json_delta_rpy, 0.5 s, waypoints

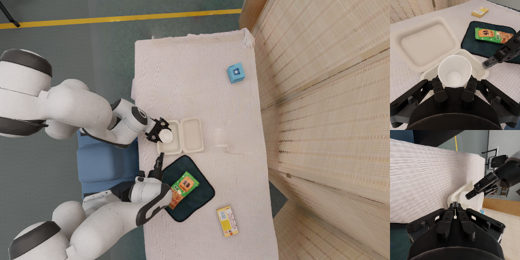R 325 11 58, 23 78 -59, 17 56 81, 2. L 357 121 62, 52 -43 -74, -63 -78 1, 58. Camera 508 61 1140, 1 7 -100, 100 -9 1

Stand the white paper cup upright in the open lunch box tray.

{"right": {"position": {"x": -0.1, "y": 0.0, "z": 0.1}, "grip": 0.00}, "left": {"position": {"x": 0.3, "y": 0.3, "z": -13.2}, "rotation": {"roll": 0.0, "pitch": -0.4, "yaw": 0.0}, "grip": 0.81}}
